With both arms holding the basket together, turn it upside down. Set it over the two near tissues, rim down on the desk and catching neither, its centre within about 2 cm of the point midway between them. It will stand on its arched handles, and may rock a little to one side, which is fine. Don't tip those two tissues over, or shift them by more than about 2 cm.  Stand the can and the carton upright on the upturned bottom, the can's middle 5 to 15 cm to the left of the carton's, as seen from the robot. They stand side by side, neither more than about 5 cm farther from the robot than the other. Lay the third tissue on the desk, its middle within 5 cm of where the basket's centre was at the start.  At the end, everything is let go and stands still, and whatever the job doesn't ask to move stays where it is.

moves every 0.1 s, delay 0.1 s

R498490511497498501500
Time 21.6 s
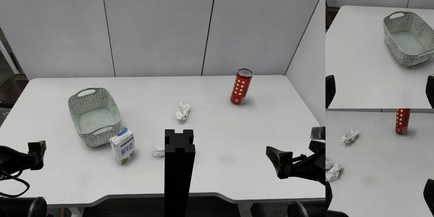C545 R573606329481550585598506519100 L425605329491556583599500511100

R497480522494496501500
R487471539492494501500
R478466550493493500500
R471473550494492499500
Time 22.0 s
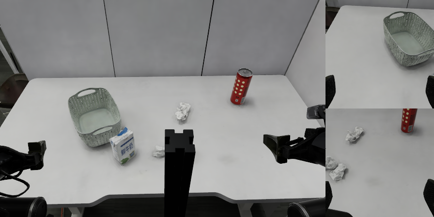C545 R571601337477558578597508523100 L425605329491556583599500511100

R469481537498492499500
R461484538498493499500
R451487539499493498500
R439490541499490498500
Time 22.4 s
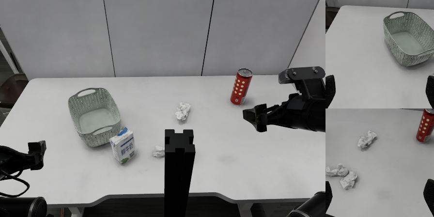C545 R560595350470563571594508533100 L425605329491556583599500511100

R430496533500488498500
R427501527500488498500
R425506517500487498500
R424509511501488499500
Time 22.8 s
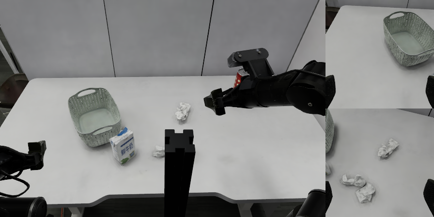C545 R537595360463566565589506545100 L425605329491556583599500511100

R424513503501487499500
R424515498501487499500
R425518491501487499500
R427521486500487499500
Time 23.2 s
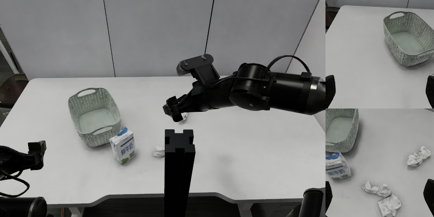C545 R512602361456569558582504558100 L425605329491556583599500511100

R430525480500487499500
R433528477500487499500
R448535487498492497500
R462541498497496494500
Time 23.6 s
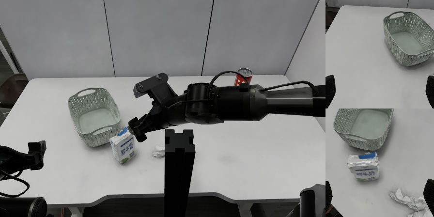C545 R490613354451571550572502569100 L425605329491556583599500511100

R477534504498499493500
R485525505499499495500
R491511504
R495503502
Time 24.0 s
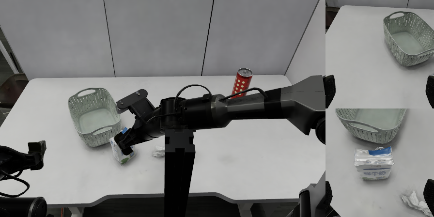C545 R483625354455577546571499570100 L425605329491556583599500511100

R496499502
R496498502
R496498501
R496498501
R497498501
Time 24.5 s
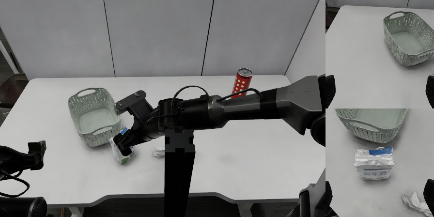C545 R482625355455577546571499571100 L425605329491556583599500511100

R498499501
hold
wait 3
R496507503
R492514506
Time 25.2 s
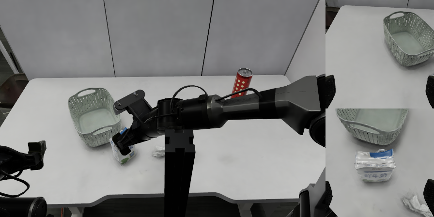C545 R482625355455576546571499571100 L425605329491556583599500511100

R486523511500499500500
R483528514500498500500
R482530518500498500495
R481531519500499500495
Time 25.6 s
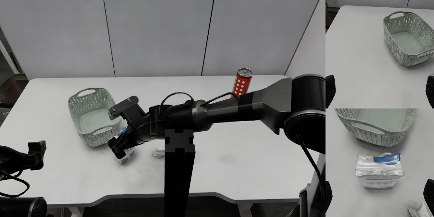C545 R477633358454576545569499572099 L425605329491556583599500511100

R483528519500499500492
R484525517500500501494
R489517513500500501494
R493512510
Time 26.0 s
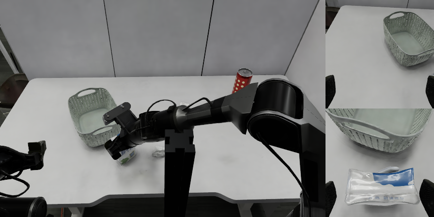C545 R471643363454577544568499573090 L425605329491556583599500511100

R497505507
R499501505
R501499503
R501499502
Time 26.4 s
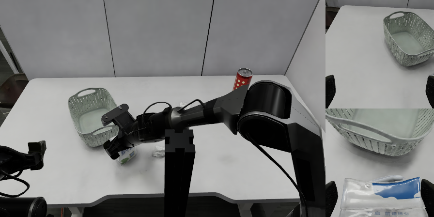C545 R469645364453576544568499574088 L425605329491556583599500511100

R502499502
R502499502
R502500502
R501500502
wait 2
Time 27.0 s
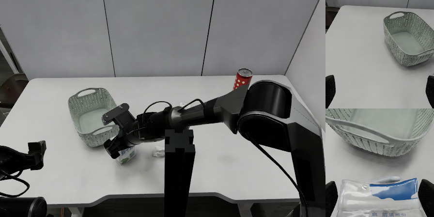C545 R469645365453576545568499573088 L425605329491556583599500511100

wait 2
R500500500500500500494
R500500500500500500494
R500500500500500500489
R500500500500500500489
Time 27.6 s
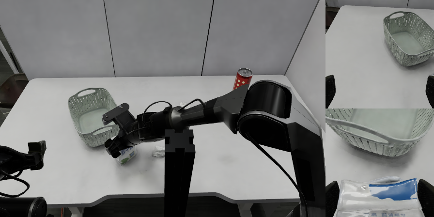C545 R469645365453576545568499573080 L425605329491556583599500511100

R500499500500500500489
R500500500500500500489
R500500499500500500489
R500500499500500500489
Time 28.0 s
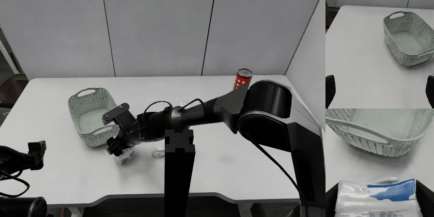C545 R469645365453576545568499573068 L425605329491556583599500511100

R500500499500500500489
R500500499500500500494
R500500499500500500494
R501486500500500500494
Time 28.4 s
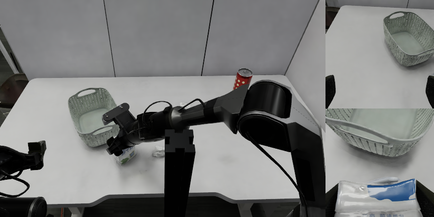C545 R469645365453576545568499573067 L425605329491556583599500511100

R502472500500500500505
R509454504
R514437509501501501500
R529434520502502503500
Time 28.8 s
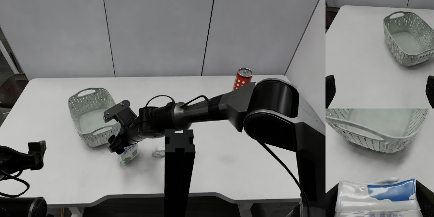C545 R472640365456578544569498573066 L425605329491556583599500511100

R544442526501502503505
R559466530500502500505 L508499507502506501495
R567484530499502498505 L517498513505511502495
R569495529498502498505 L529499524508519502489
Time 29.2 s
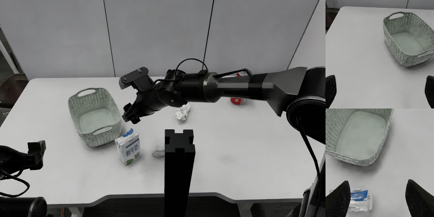C545 R485621375454575547571500571058 L426605329492554583600501508097

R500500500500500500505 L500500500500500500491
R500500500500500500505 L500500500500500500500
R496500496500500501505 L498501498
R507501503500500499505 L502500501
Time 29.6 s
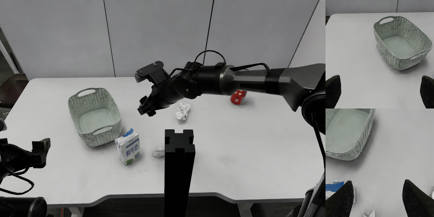C545 R493620378455576547571499570051 L429605331497552585600503502087

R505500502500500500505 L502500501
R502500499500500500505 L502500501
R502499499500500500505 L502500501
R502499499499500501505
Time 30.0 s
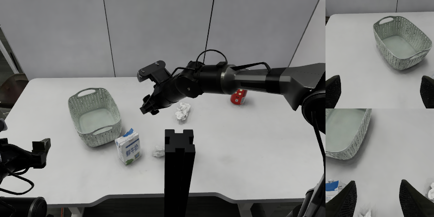C545 R494620379456576547572498570044 L429605331497552585600503501087

R502500499499500501505
R501500499500500500505
R500500499500500500505
R499499500500500500505
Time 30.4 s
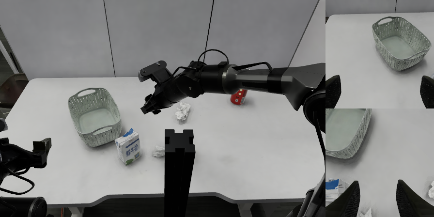C545 R495620379455577546572499570037 L429604332498552586600503501087

R499499500500500500505
R499500500500500500505
R500500500500500500505
R500500500500500500505
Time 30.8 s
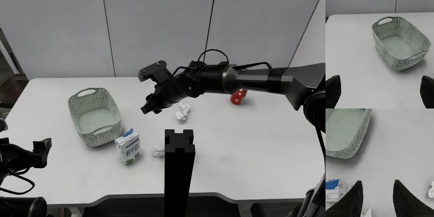C545 R495620379455577546572499570030 L429605332498552586600503501087

R500500500500500500505
R500500500500500500505
R500500500500500500505
R500500500500500500505
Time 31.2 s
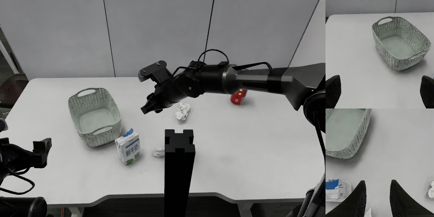C545 R495620379455577546572499570023 L429605332498552586600503501087

R500500500500500500505
R500500500500500500504
hold
R500500500500500500504
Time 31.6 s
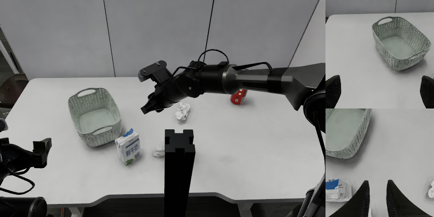C545 R495620379455577546572499570016 L429605332498552586600503501087

hold
R500500500500500500504
hold
R500499500500500500504
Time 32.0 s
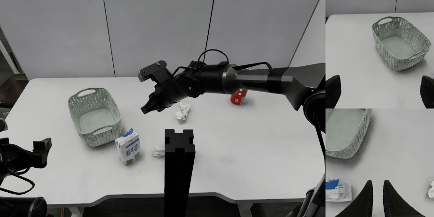C545 R495620379455577546572499570009 L429605332498552586600503501087

hold
R500500500500500500504
hold
R500500500500500500504
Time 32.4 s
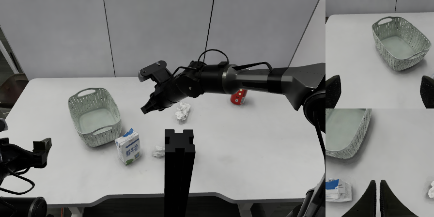C545 R495620379455577546572499570001 L429605332498552586600503501087

hold
R500500500500500500504
R495503488500500500516
R491506477500501500516
R485511461500502500540
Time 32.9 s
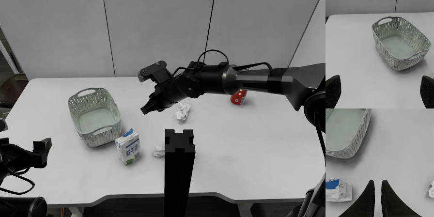C545 R494621377456577547572499569010 L429605332498552586600503501087

R481514452500502500532
R481514451500502500540
R483513454500502501540
R489511466500502500539
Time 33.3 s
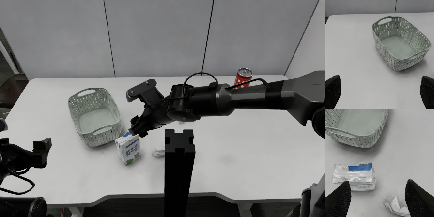C545 R487624362456576548573499569067 L429605332498552586600503501087

R494509477500502499521
R499506489500501498507
R503506496
R504507499
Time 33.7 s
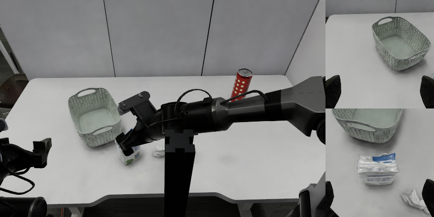C545 R484625354455575548573501568097 L429605332498552586600503501087

R505507500
R504506500
R504506500
R503505501
R502504500
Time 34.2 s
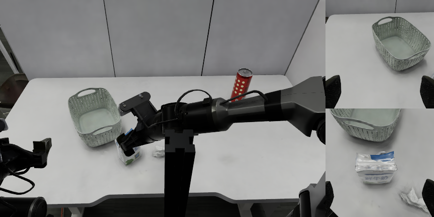C545 R485626354456576548574499568097 L429605332498552586600503501087

R501503500
R501503500
R500502500
hold
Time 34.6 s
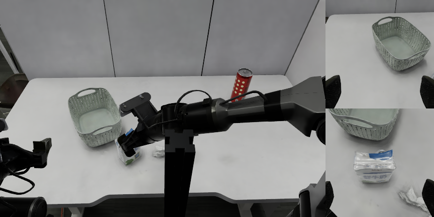C545 R485626354457576548574499567097 L429605332498552586600503501087

hold
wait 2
R496507503
R493515505
R487523509500499502500
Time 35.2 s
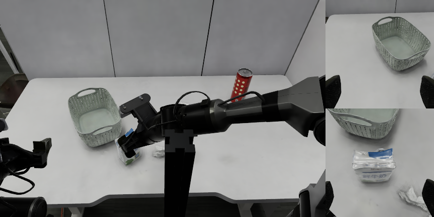C545 R485628355458577548574498567097 L429605332498552586600503501087

R482527512500498503500
R479530516500498503500
R478530518500498503500
R478524518500499503494
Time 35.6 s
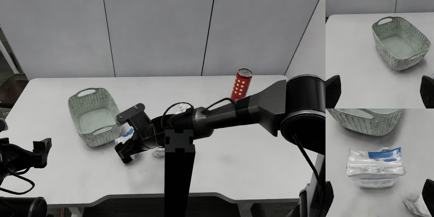C545 R481640358458577547573497568097 L429605332498552586600503501087

R478519517501499504494
R482512514501500503490
R486507511500500503493
R491500507
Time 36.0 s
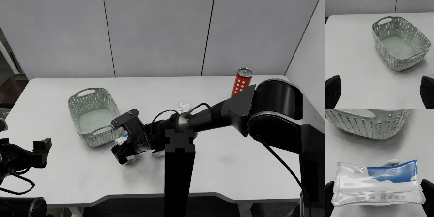C545 R476648362458577547573498569087 L429605332498552586600503501087

R494496505
R495494503
R495494503
R495495502
R495495503
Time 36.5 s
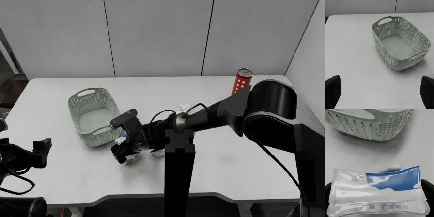C545 R475649363457577547573498569086 L429605332498552586600503501087

R497496502
R498498501
hold
hold
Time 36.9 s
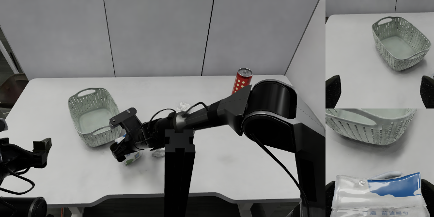C545 R474648364456576547572499569086 L429605332498552586600503501087

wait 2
R500500500500500500493
R500500500500500500493
R500500500500500500486
R500500500500500500486
R500500500500500500486
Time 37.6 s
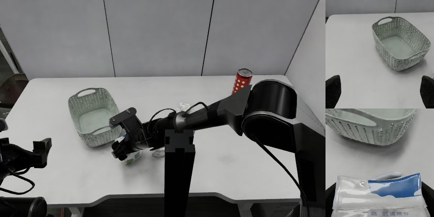C545 R474648364456576547572499569072 L429605332498552586600503501087

R500500500500500500486
R500500500500500500486
R500500499500500500486
R500500500500500500493
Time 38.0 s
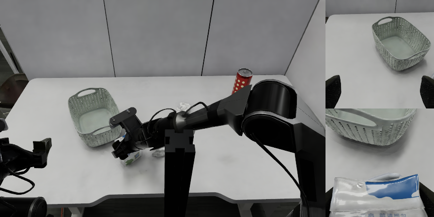C545 R474648364456576547573499569068 L429605332498552586600503501087

R500500500500500500493
R500500500500500500493
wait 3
R500494500
R500489500
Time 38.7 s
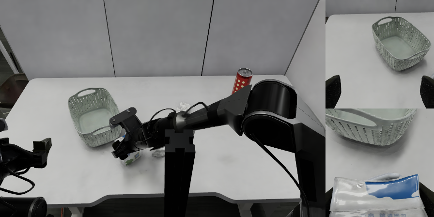C545 R474648364456576547572499569068 L429605332498552586600503501087

R501476500
R501462501
R504444504
R506429507502500503490
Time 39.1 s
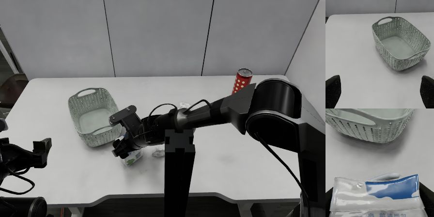C545 R475644363458578546573499568068 L429605332498552586600503501087

R518427514502499503490
R531432520502500503490
R545447527502500502490
R553459530
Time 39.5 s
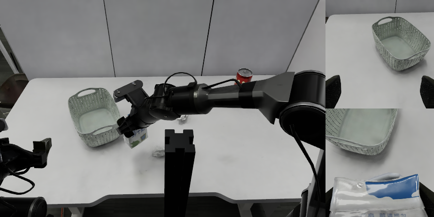C545 R482625368458578546573500568068 L429605332498552586600503501087

R558473532 L508499507503504501500
R560482531 L516498513506509501500
R559489531503499502490 L527498522509516502493
R557490532504499503490 L535499528510522502493
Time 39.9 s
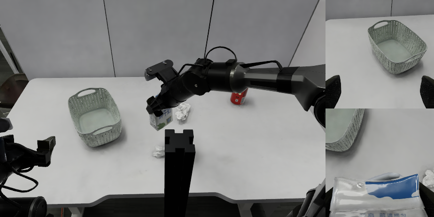C545 R502620379459579545574500567068 L432604334503548588600504495085

R555493533504499504490 L542503535509526502486
R555495534505499503490 L547506539509528502486
R555498534505499503490 L548514541508526505486
R556502534505499503490 L546520543507523508486
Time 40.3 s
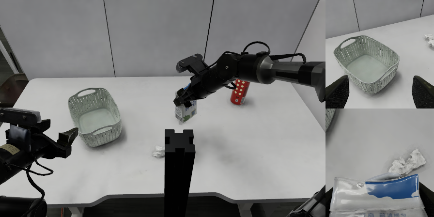C545 R522622389458579544574502567068 L446607345528541587594508466066

R555508533505499502490 L537526538507515516486
R554516531503499501490 L529529534508509523486
R550526528 L518529526508505529486
R547531526 L508529520508501533486
